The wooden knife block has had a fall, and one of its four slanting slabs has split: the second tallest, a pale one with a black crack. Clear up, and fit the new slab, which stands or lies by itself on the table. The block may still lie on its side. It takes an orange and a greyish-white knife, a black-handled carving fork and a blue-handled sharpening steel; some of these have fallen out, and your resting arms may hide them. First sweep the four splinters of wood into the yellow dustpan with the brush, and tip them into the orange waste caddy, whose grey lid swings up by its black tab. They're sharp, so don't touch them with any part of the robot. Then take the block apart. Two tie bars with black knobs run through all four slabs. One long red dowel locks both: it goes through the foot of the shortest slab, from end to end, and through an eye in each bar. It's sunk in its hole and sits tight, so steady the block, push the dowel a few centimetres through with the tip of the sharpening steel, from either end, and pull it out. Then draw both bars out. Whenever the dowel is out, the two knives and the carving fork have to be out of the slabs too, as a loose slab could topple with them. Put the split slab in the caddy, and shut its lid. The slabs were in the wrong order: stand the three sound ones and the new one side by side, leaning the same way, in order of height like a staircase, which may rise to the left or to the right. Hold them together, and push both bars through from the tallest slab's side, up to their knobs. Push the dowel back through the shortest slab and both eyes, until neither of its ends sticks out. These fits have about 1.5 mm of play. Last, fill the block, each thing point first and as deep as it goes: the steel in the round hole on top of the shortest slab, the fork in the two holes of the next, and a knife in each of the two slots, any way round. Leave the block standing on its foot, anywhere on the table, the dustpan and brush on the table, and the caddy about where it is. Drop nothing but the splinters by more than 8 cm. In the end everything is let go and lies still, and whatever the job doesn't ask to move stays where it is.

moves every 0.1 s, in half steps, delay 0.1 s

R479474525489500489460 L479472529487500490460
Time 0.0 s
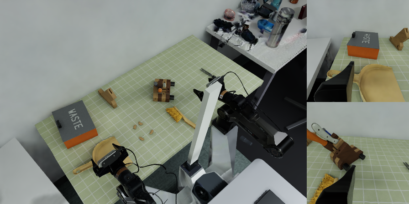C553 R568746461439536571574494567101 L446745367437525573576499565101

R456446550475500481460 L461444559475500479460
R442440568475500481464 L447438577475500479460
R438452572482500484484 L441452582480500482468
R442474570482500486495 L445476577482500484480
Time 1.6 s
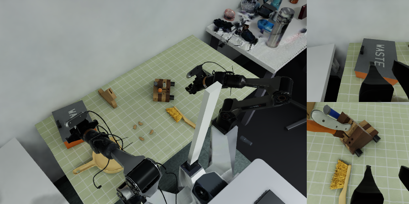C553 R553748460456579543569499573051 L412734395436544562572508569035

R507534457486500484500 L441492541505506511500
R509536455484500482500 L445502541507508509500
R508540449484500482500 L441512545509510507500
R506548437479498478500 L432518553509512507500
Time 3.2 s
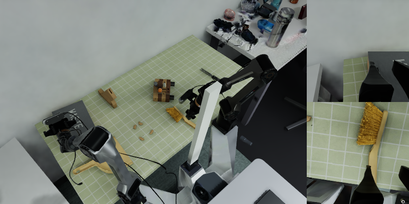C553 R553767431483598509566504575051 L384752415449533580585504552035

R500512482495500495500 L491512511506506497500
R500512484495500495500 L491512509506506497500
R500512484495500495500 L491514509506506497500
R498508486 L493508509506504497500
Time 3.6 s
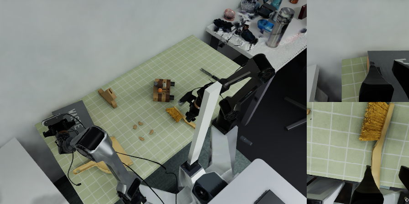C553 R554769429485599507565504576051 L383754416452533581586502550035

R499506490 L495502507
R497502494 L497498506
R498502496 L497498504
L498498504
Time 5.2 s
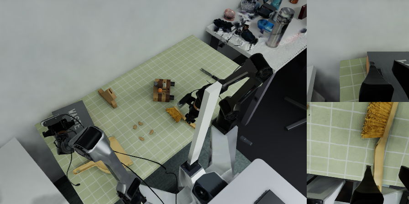C553 R553770428487599506566504575051 L382755417453531583587500549035

R501534506 L498526502
R505536507 L496522500500500500500
R503532510 L498520500
R503532510 L498520500
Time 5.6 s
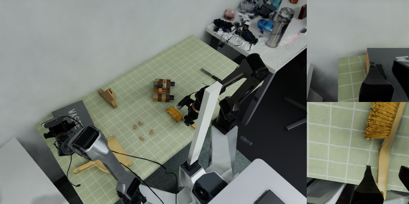C553 R552775427486599504565506575051 L382759418455532583588499548035

R505522509 L496512498
R505518509 L496508498
R505518509 L496510498
R505520509 L496512497
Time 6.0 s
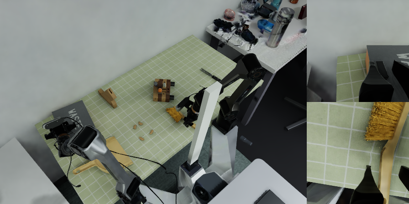C553 R552778428486599504565506576051 L382762418455532583588499548035

R505522509 L498512496
R507522509 L498512498
R507516509 L498508496
R509510507 L498506496
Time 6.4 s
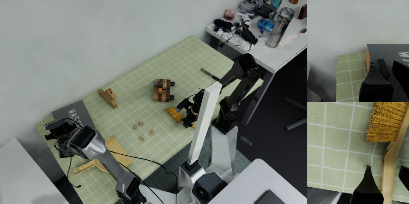C553 R551781428486599504565506576051 L382764418455532583588499548035

R509506507 L498502496
R509504507
R511504507
R511504507
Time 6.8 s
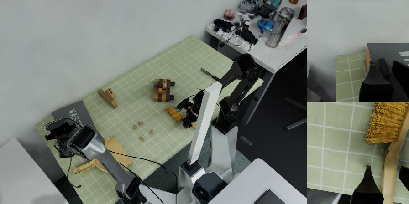C553 R551781428486599504565506576051 L382764418455532583588499548035

R511504507
R511504507
R511504507
R507502507
R504502503
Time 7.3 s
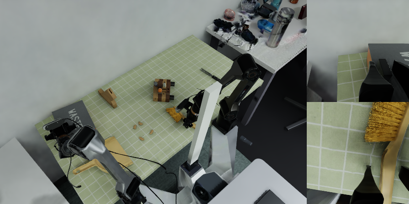C553 R552782429487599504565505576051 L381764418454531583587499549035

hold
hold
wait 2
L502500500500500500495
L502500500500500500495
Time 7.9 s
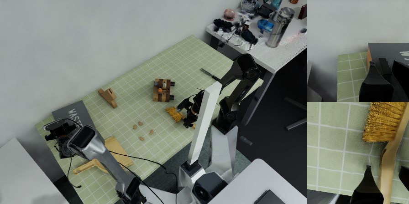C553 R552782429487599505565505576051 L382764418454532583587499549034

L500500500500500500492
L500498502500500502492
L500498502500500502492
L500498502500500500492
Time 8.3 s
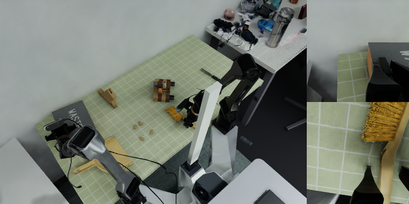C553 R552782429487599505565505576051 L382764417454532583587500549022

L502498502500502500492
L502500502500502500492
L500500502500502500493
L498500500500500500495
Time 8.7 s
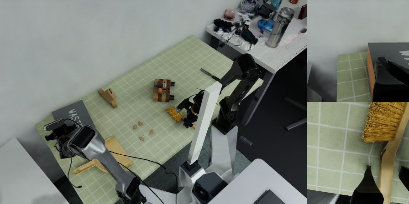C553 R552782429487599505565505576051 L382764417454531583587500548014

L498498500500500500495
L498500500500500500495
L498500500500500500506
hold
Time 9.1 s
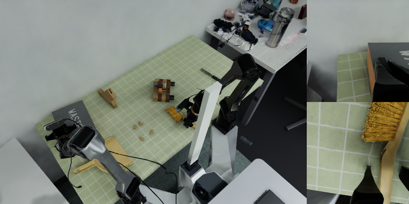C553 R552782429487599505565505576051 L382764417454531583587500548014

hold
hold
R500500500500498500460 L504476503494500515500
R500500500500498500460 L509454505488500530500
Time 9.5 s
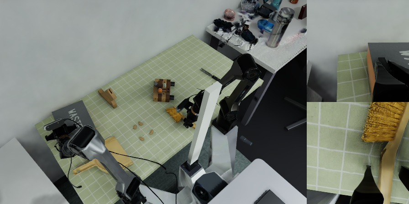C553 R552782429487599505565505576045 L382764417454531583587500548014

R500500500500498500474 L515434506481500545500
R500500500500500500490 L519424508480500551500
R500500500500500500490 L524424511480500553500
R500500500500500500490 L528424515480502553500
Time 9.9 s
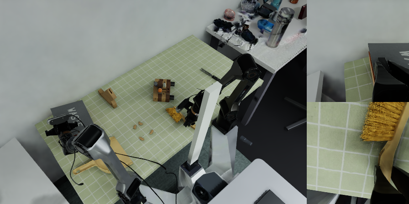C553 R552782429487599505565505576022 L384754419447528580584525547014

L534426518480502553500
L539428519480502553500
L545432523478502553500
L549434524480504551500
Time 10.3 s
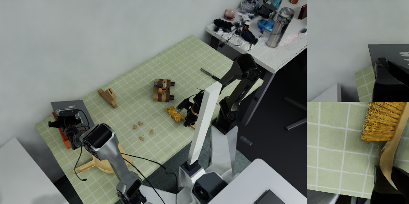C553 R552782429487599505565505576022 L389745421442522578576549543014

L554440526480504551500
L556444529480506551500
L562448531480506551500
L566452532480506551500
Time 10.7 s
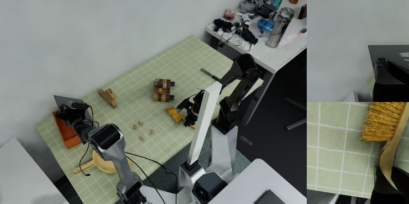C553 R552782429487599505565505576022 L396736425438515577561572534014

L569460536478506551500
L571464536478506549500
L573472537476506547500
L575478539476504547500
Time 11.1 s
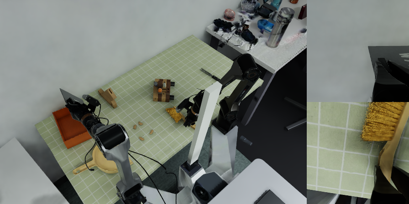C553 R552782429487599505565505576022 L407730431436507577536591521014

L573484537477504545500
L566490532481504539500
L556496527484502530500
L539498519490502519500
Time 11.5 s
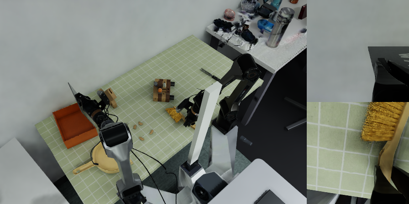C553 R552782429487599505565505576022 L416728436436503577516598510014

L534500516492502515500
L530500514494502513500
L530502514494502513500
L528502515495502511500
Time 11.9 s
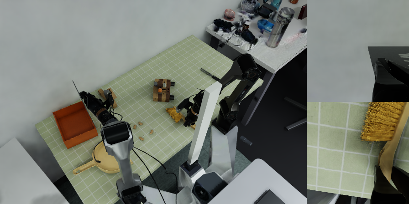C553 R552782429487599505565505576022 L421728438436501577506600504014

L526502513495502509500
L524502513495502509500
L526502513495502509500
L522502511497502506500
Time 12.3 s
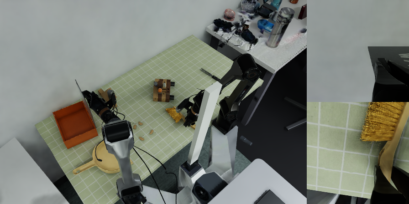C553 R552782429487599505565505576022 L424729440436499577499600500014

L515500508
L511500507
L511500507
L511500507
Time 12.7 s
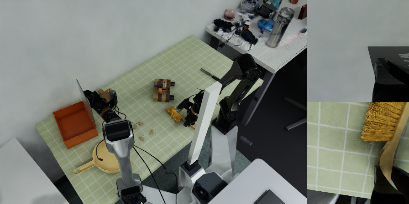C553 R552782429487599505565505576022 L425729440436499577497600499014

L511500507
L509500505
L509500505
L509500505
L509500505
L509500505
L509500505
L507500505
